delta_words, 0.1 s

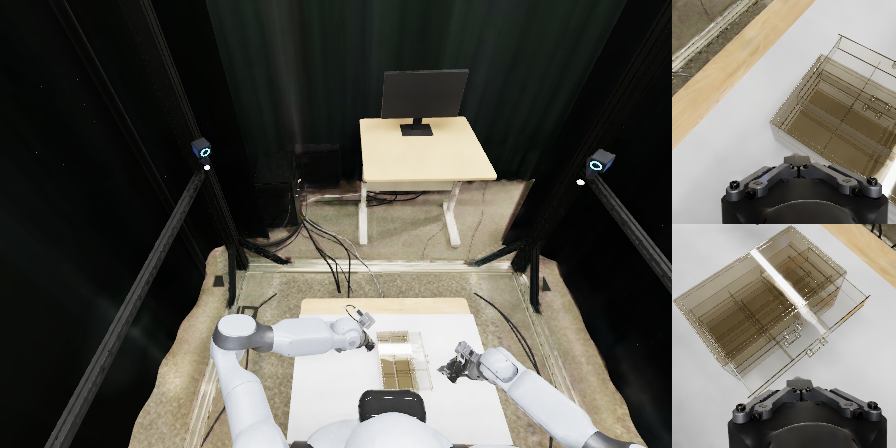R 339 1240 433, -36 89 28, 62 0 79, 0. L 104 1240 543, 36 89 28, 61 0 -79, 0. Camera 1365, -2 72 69, 100 3 0

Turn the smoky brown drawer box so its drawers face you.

R right 1 down 11 tipaway 0 L down 10 away 1 tipaway 0
